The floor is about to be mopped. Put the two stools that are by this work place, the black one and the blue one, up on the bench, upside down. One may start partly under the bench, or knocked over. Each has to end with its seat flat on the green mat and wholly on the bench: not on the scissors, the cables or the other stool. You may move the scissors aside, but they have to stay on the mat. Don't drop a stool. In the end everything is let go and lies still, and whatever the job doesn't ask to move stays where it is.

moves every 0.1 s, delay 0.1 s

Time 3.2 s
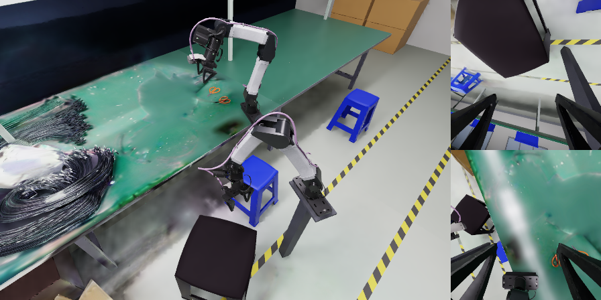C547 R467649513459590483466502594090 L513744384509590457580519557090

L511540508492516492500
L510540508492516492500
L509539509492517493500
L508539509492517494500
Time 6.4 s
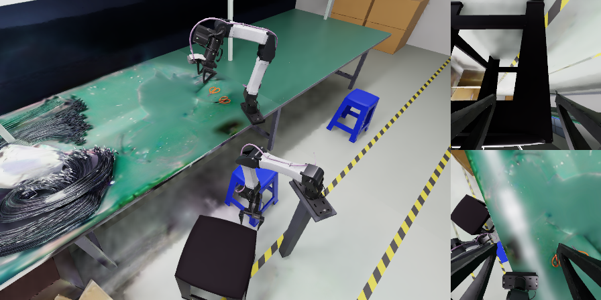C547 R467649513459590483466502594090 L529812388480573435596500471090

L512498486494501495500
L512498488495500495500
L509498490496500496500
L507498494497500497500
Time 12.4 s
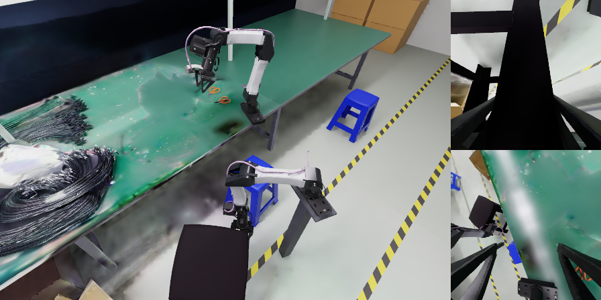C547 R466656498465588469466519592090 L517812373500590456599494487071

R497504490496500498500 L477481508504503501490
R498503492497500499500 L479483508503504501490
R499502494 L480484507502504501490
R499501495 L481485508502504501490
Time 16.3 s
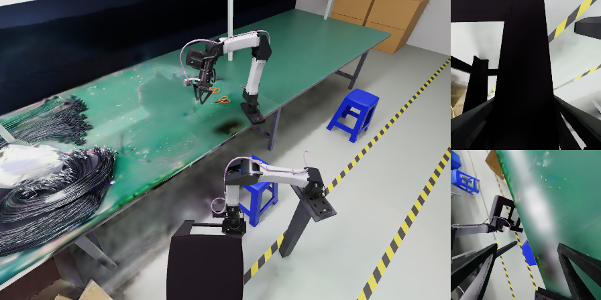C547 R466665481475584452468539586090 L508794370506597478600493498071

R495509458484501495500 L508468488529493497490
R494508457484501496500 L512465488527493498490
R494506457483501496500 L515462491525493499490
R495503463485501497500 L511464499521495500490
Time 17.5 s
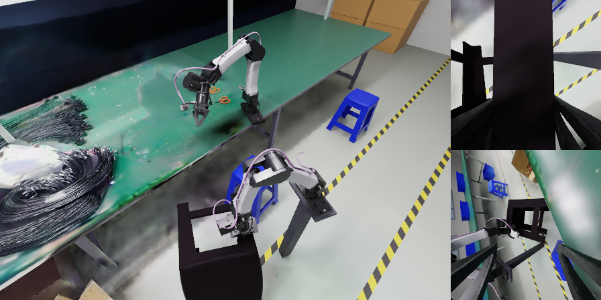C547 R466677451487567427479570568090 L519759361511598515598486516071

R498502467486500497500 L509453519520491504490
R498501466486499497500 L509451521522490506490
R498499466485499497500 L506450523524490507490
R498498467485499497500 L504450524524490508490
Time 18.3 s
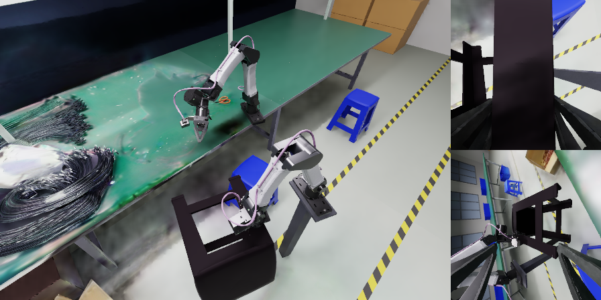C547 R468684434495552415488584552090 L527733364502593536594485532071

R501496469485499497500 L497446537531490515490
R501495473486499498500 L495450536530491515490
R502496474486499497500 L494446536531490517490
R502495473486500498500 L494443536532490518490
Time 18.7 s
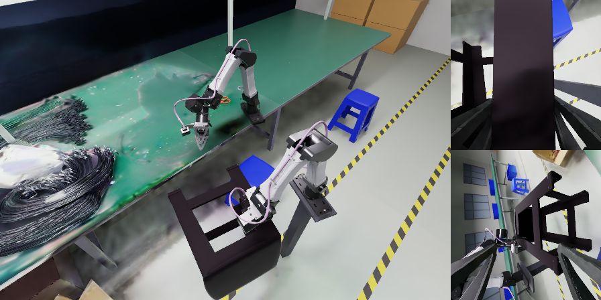C547 R470687426498543410492590544090 L530723368495589546591485539071

R502494474486499498500 L492442535531490519490
R503495475487499498500 L490443536531491520490
R502493478487499498500 L490447537531492520490
R502493481488500499500 L488451536531493521490
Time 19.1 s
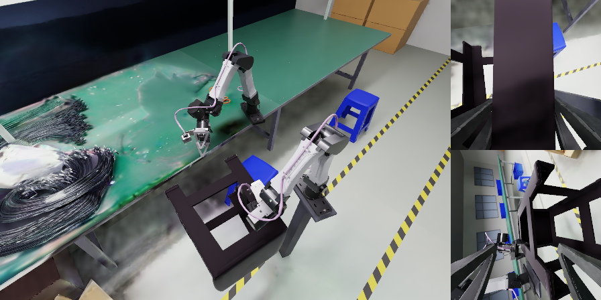C547 R471689419500535406497594535090 L533713371486583554588486546071

R502493484489499499500 L487454534530494521490
R501493486491499500500 L485457531528495521490
R501492488491499500500 L484459530527496521490
R501493489492500501500 L482460528525496522490
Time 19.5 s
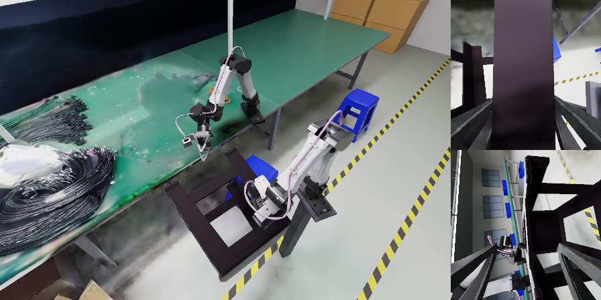C547 R472689416501529404500596529090 L536709375482578560586483548071

R501493490492499501500 L481461527525496523490
R502495491493499501500 L480460526525496523490
R502496491494499501500 L480460526525495524490
R502496492494500501500 L480460525525496524490
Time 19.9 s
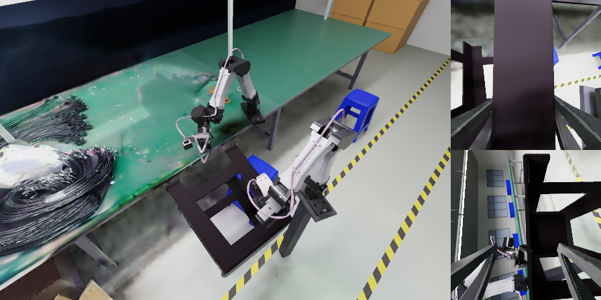C547 R473689413502524403501597524090 L537707377480575562585482550071

R501495494495500501500 L479462524524496523490
R500495496496500501500 L477463521523497523490
R498495497497500502500 L477465520522497522490
R498496498498500502500 L477465519521497522490
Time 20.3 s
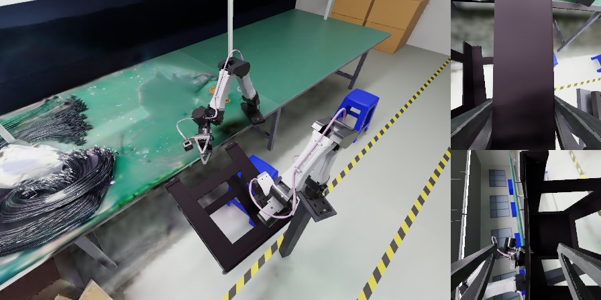C547 R473689412502522403502597522090 L537706378478574564585482550071

R498497498498500502500 L477465519521497522490
R499497498 L477465519521497522490
R499498498 L477466519521497522490
R499498499 L477467518520497521490
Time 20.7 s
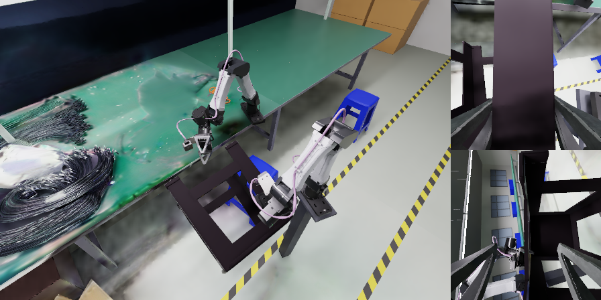C547 R473688412502521402501598521090 L537705378477572566585482549071

R499498499 L477469517519496520490
L478472515517496518490
L479474513516495516490
L480476511515495514490
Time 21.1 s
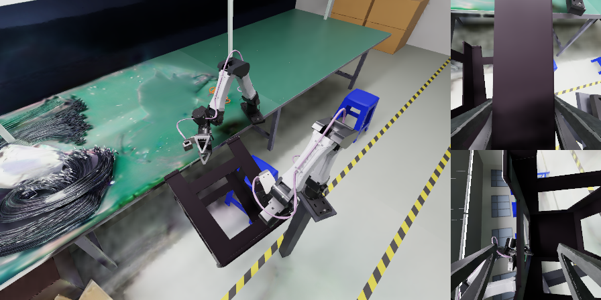C547 R473688412502521402501598521090 L536703380474567569587486547071

L482478510514494512490
L484480509513494510490
L485482508512495509490
L487484507510496508490
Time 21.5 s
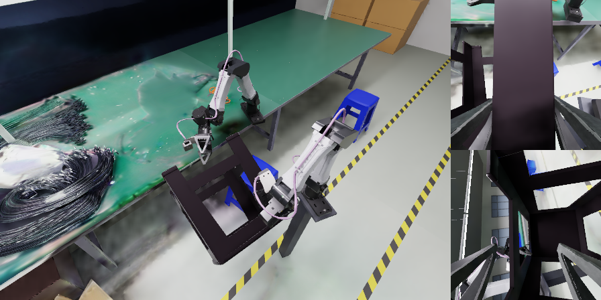C547 R473688412502521402501598521090 L534701381470563572587487547071

L489486506509496507490
L490488505508497506490
L492490504506497505490
L494492503505498504490
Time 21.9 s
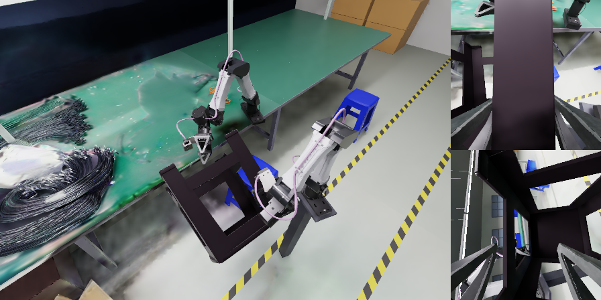C547 R473688412502520402500598520090 L533699382466558574587488549071

L495494502504498503490
L496496501503499502490
L497497501
L497497501
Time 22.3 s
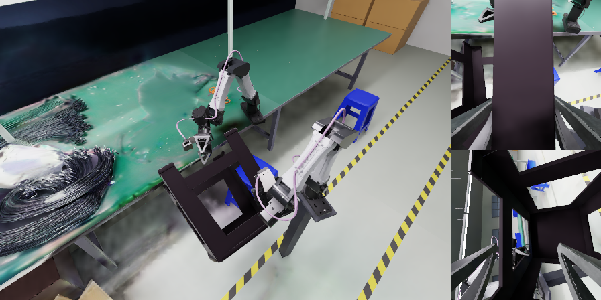C547 R473688412502520402500598520090 L532699382465557575586488549071

L497497501
L497497501
L497497501
L497497501
L497497501
L497497501
L497497501
L497497501
R501495499500499501500 L500497500501499501490
R501489498 L502497499499499500490
R502478497501498503500 L506497497497499498490
R504468497501498504500 L510497496494500497490
R505468498500498504500 L510497496494501497490
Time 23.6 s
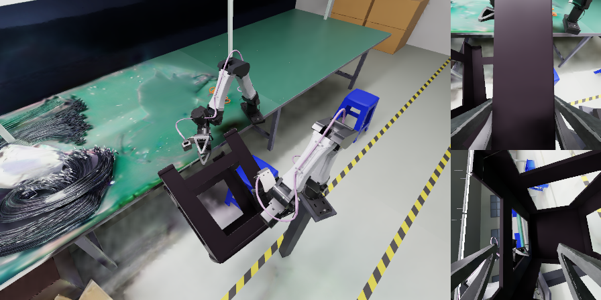C547 R473687411503523403500597523090 L533698382465557575585487550071

R509464497500497506500 L513499495491501496490
R512469495501497506500 L515501493490502495490
R514474494502497505500 L516502493489502494490
R513476495502498505500 L516503493489503494490
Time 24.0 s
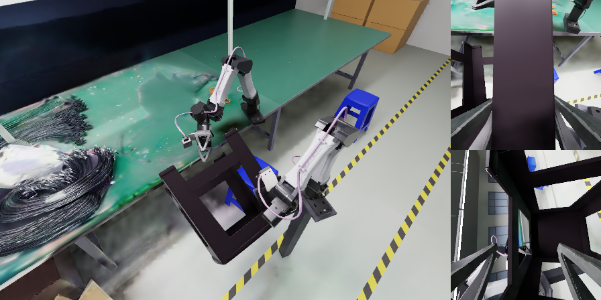C547 R476680408506524403495597524090 L535697381465560572585487551071

R507479498501500504500 L514503494490503495490
R505484499501501504500 L513503495491503496490
R504487499501501504500 L512502495491503496490
R506489498501500505500 L511502495491503496490
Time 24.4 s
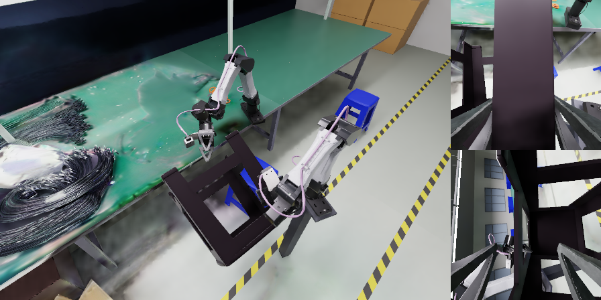C547 R478679407507528404493596527090 L537697380467563570584486552071

R506487497500500505500 L511503495491503496490
R506487497500500505500 L511503494491503496490
R505486497500500505500 L511503494491503496490
R502485498499501504500 L511503494492503496490
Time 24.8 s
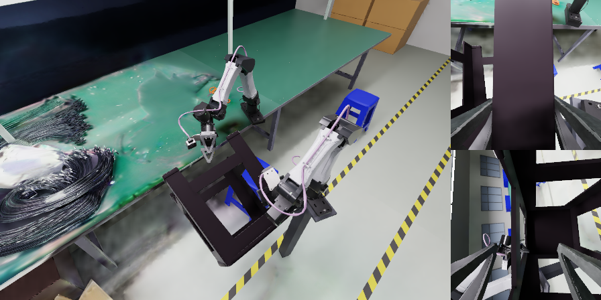C547 R481681406508531405491595530090 L538697380469565569585486552071

R500485500498501504500 L509503495492503497490
R498485501498501503500 L508503495493503497490
R498484501497501503500 L508503495493503498490
R499484501497501503500 L507503495493503498490
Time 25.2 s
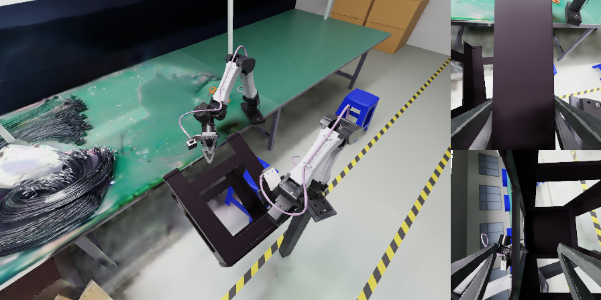C547 R481681405508531405490595531090 L539697380469566569585486551071

R498484501497501503500 L507502495493502498490
R498485501497501503500 L505503496495502498490
R499487501498501502500 L503502497497501498490
R499492501 L501502498
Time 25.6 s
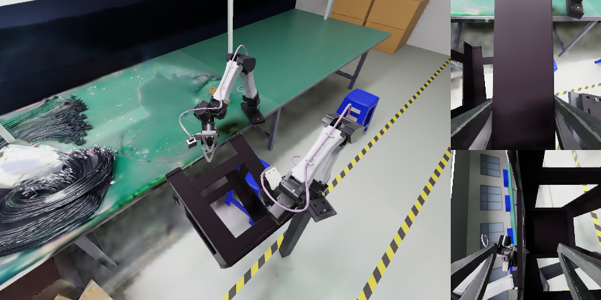C547 R481677405507530405488595529090 L540698379471570566586488550071

R499498500
hold
R500502500
R500502500
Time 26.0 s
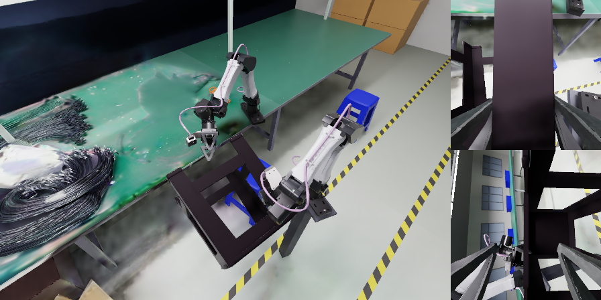C547 R481676405507529405488595528090 L541698379472570565586487550071

R500502500
R500502500
hold
hold
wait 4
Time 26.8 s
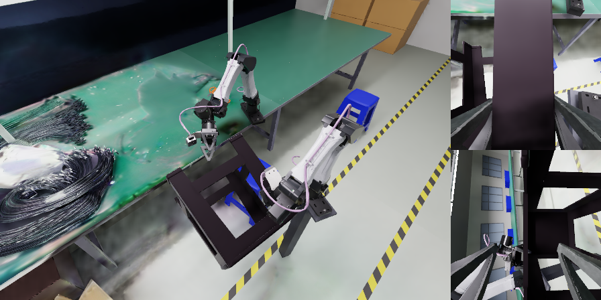C547 R481676406507529405488595528090 L540698379472570566586487550071

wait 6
R503502493
R507503486
R512506476
R517511469502501500500
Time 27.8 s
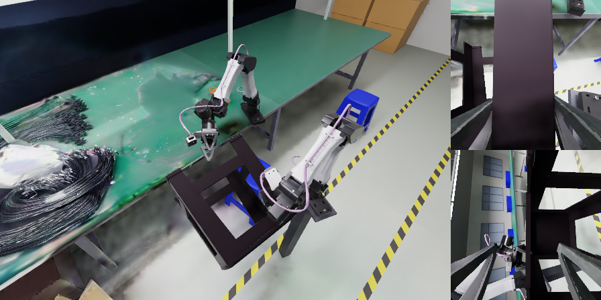C547 R482675402507528404487595527090 L540698378472570565586487550071

R517517466
R514517468
R507514478501502499500
R503513481501503499500
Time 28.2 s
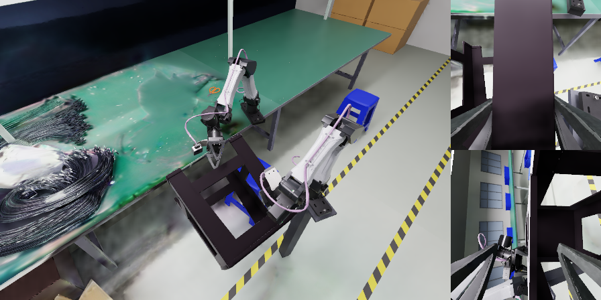C547 R489678392509530405486595529090 L540698378472570565586487550071

R503511483
R504509482
R507510483
R504509488
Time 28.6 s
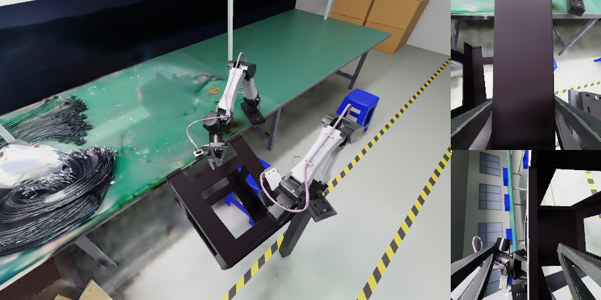C547 R491680388507531405487594530090 L540698378472570565586487550071

R502508490
R501507491
R502507489
R504507488
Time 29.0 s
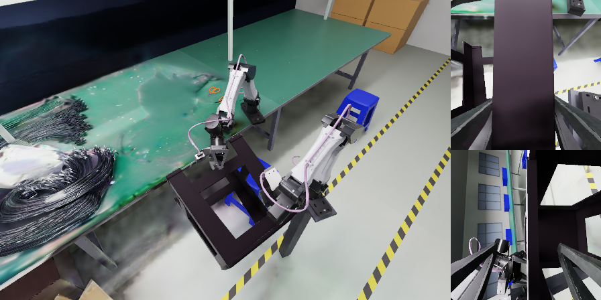C547 R491681385507531405487594530090 L540698378472570565586487550071

R505508488
R503507491
R501506494
R500505496
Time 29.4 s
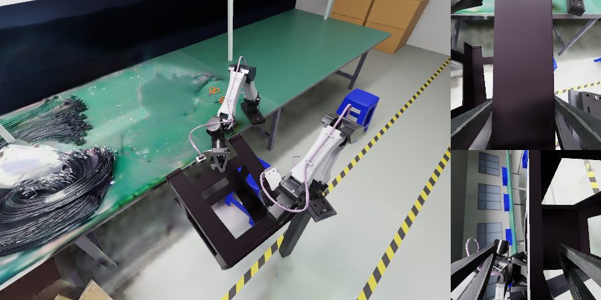C547 R493682383507531405487594530090 L540698378472570565586487550071

R499505497499501500460
R500505497499500500460
R500505498499500500460
R501503498499500500460
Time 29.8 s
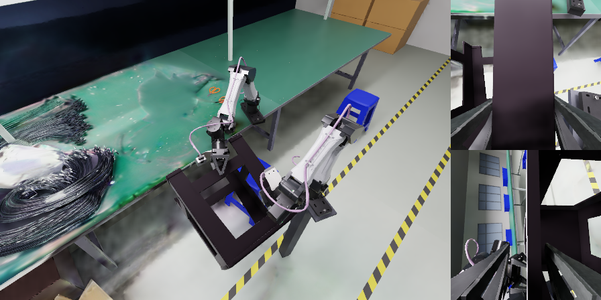C547 R492683383506531405487595530042 L540698378472570565586487550071

R501500499499500500460
R501499499500500500477
R504499500500499499489
R503499500500499499489
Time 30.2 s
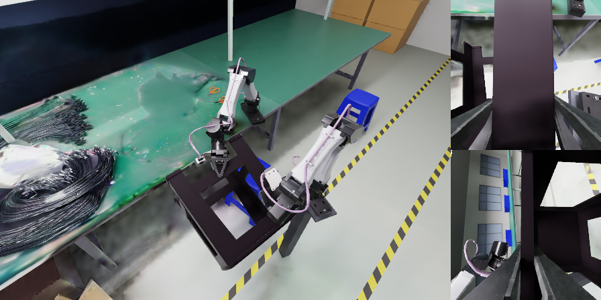C547 R492683383505531405487595530012 L540698378471570565585487551071

R503499500500499499489
R503499500
R503499500
R502499500
R502499500
R502499500
R502500500
R502500500
hold
R502500500
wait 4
L501495499500500500519
L502490497500500500519
L505474491500500500517
R501486499495498501490 L518469487499499491500
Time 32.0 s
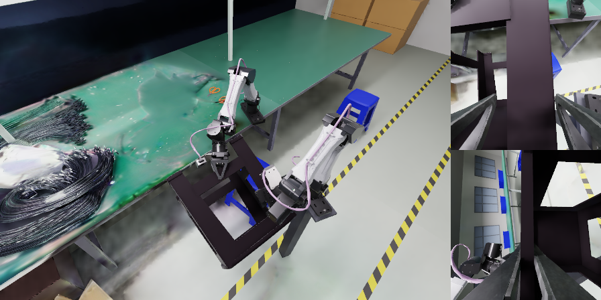C547 R492693385504541409491591540012 L535692377463566566587500549089

R500464493488497503490 L528472483500492480500
R495442486481497505490 L537480484502487471500
R491432481477498507490 L541492486503482464500
R490433481477498507490 L541500486502478460500
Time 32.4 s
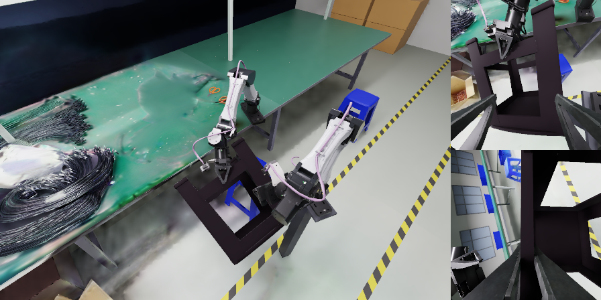C547 R495700387508548413493587548012 L533678368455566559583507556089

R492438483479499507490 L542511491503480459500
R492445487481500506490 L543518495503482460500
R492455491485500505490 L542523497504485462500
R493468493489501504490 L539522499503489466500
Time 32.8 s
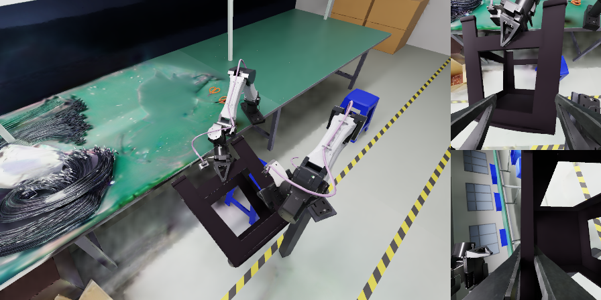C547 R495689384508538408490592537012 L536676365456572554575495566089

R494482495493501503490 L536521500502491470500
R495493497496502503490 L534519500502493473500
R496500499498502502490 L533519500502494474500
R497502499498502502490 L533519501502494475500
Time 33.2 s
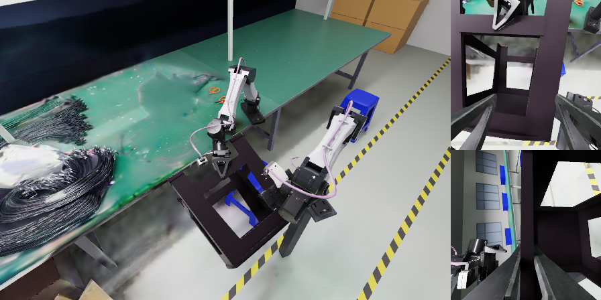C547 R494684383508533406489594532012 L537677365458573554573492568089

R497501499498502502490 L533518501502494475500
R497501499498502502490 L531518501501496476500
R497501499498502502490 L527517502500498479500
R497501499498501502490 L522515501499499483500
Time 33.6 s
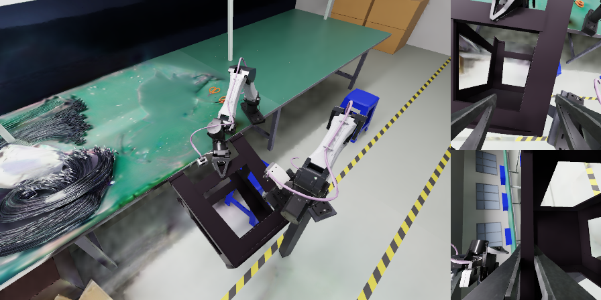C547 R494684383508533406489594532012 L541678366463576554568481571089

R497501499 L516512498498500488500
R498500499 L511509497497501492500
L507506496497502495500
L504505497498502497500
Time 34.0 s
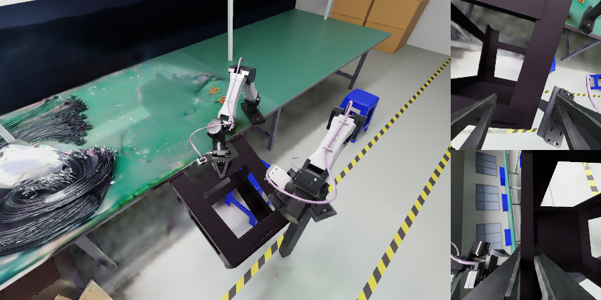C547 R494685383507534406489594533012 L544680366470579554565475572089

R499498498498500502490 L502503498
R499496497497500502490 L500501498
R498496497497500502490
R499496497497500502490
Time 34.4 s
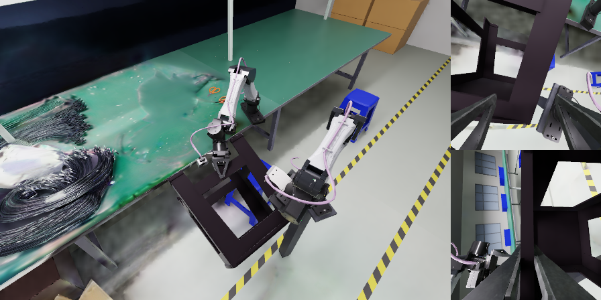C547 R494685383507534406489594533012 L545681365473580553565474572089

R499496497497500502490
R499496497497500502490
R499495497497500501490
R499495497497500501490
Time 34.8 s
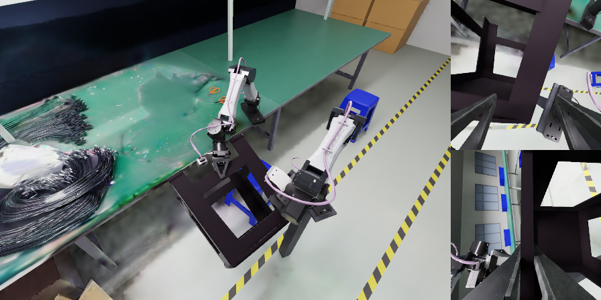C547 R493685383507534406488594533012 L545681365473580553565474571089

R499495497497500501490
R499495497497500501490
R499495497497500501490
R494494490497502506490 L501501500500498499500
R488493483497504510490 L503503500500497497500
R481493471496507514490 L507509500500495494500
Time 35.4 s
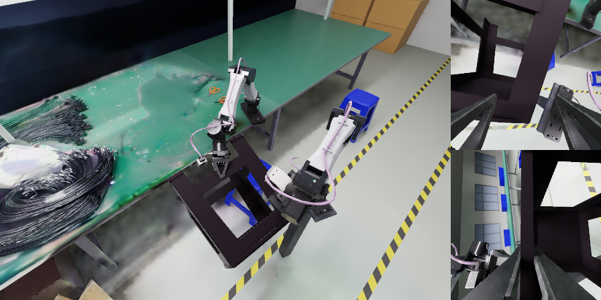C547 R493687383506535407488593534012 L545681365473580553565475571089

R473488460495508518490 L511514501501494491500
R471482457494509519490 L513518502501493490500
R471474456492507518490 L515523502500493489500
R471468458490506516490 L516527502499492488500
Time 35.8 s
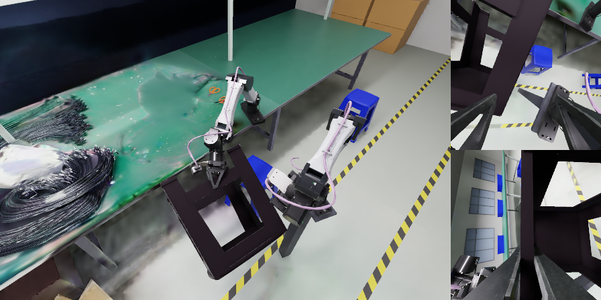C547 R484691372494537407479591537012 L548685366476580555559467574089

R473466459490504514490 L516528502499492488500
R476458462488503514490 L515529502498493488500
R478450465486502514490 L514530503498493489500
R480444468485502514490 L514531503498493489500
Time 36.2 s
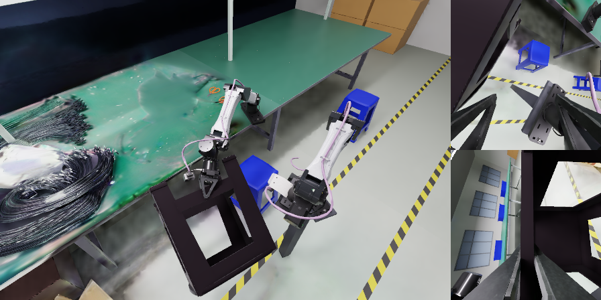C547 R477689361489532406473590533012 L553693369482581556550458576089

R484434472483502515490 L512530503497494490500
R486424476482502516490 L511529501497494491500
R488418480481502517490 L509528501497494491500
R491428486483502515490 L506521500497496493500
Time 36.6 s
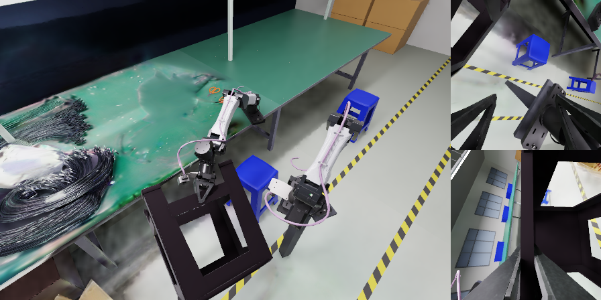C547 R474681353489525404468591527012 L557700371487582556542454578089

R492424491483503516490 L505521500498496493500
R493421494483504516490 L505522500498496493500
R493416494483504517490 L507525503499496491500
R494424495483504516490 L506519502498497493500
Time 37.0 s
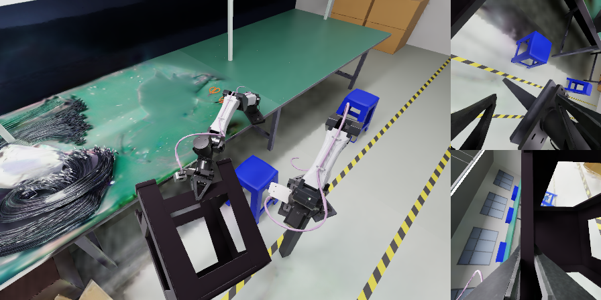C547 R473672351488519403464591522012 L558706372489582556535450579089

R494418500484505517490 L504520501497497493500
R495427502485505516490 L503515500497498495500
R494420505485506517490 L504519502498497493500
R495426505485505516490 L503515501498498494500
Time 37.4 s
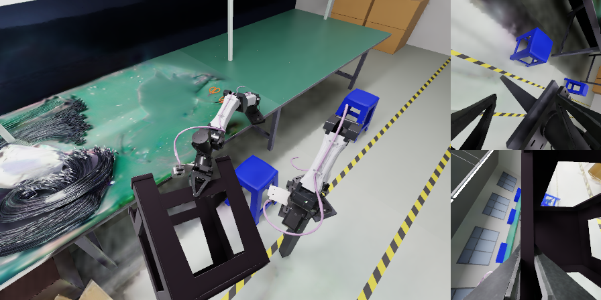C547 R472666350487517402461590521012 L559709372491583556531449580089

R495429504485505515490 L503512501498499496500
R495417506484505516490 L503514501498498495500
R495417506483505516490 L503512501498499495500
R495420505482505516490 L504510502499499496500
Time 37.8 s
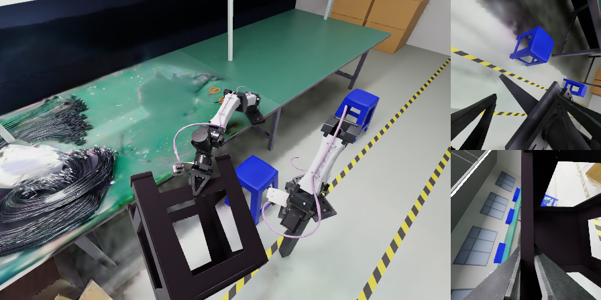C547 R472663351486519403460589523012 L559712373493583556528448581089

R495427504482505516490 L503507501498500497500
R492419511485507517490 L503513502498498495500
R492419512485506517490 L503513502499498495500
R493420511485506516490 L503511502499499495500
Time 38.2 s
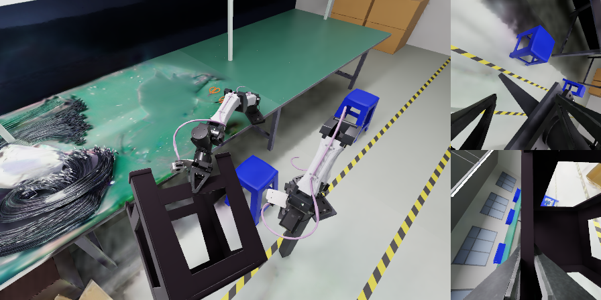C547 R471661351485519403458588523012 L559714373494583556525447581089

R493420510483506516490 L503507500498500497500
R494418510482505516490 L503506500497500498500
R494415509481505516490 L503505501498500498500
R495414509481505516490 L503505501498500498500
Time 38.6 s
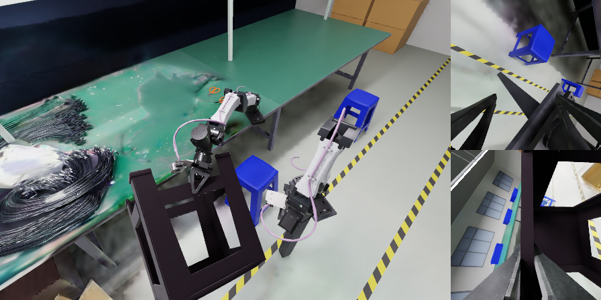C547 R471663351484521404458587526012 L559715373494583556524447581089

R496415509481504515490 L503503501
R496419508481503514490 L502502500
R498426507482502512490
R497423513485503511490 L499508501499499497500
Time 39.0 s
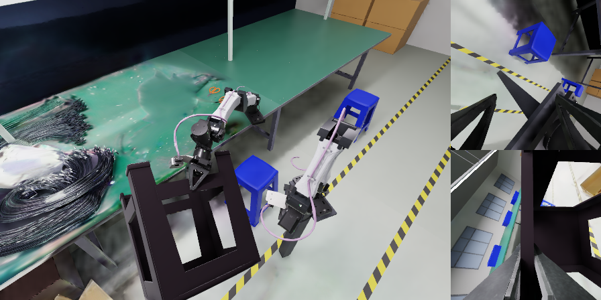C547 R469655352480517404453584525012 L560716373496584555523447582089

R496425517488503511490 L498514502500497495500
R493433524494504510490 L497520503500496492500
R490443529499506510490 L497524503501494490500
R486457531503507509490 L495524502500493491500
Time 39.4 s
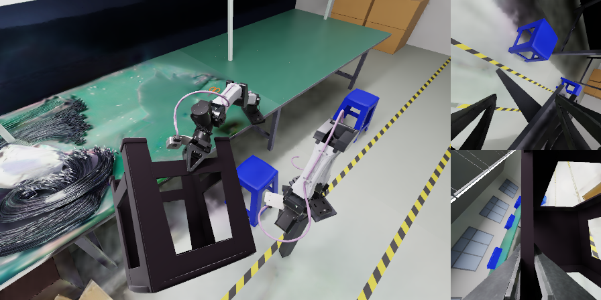C547 R469635359477513404448582524012 L559721375501583555518446582089

R484471533507508508490 L494524501499493491500
R482483533509508506490 L493523501498493491500
R483492532511508506490 L492523501498493491500
R486497531511507505490 L492523502498493491500
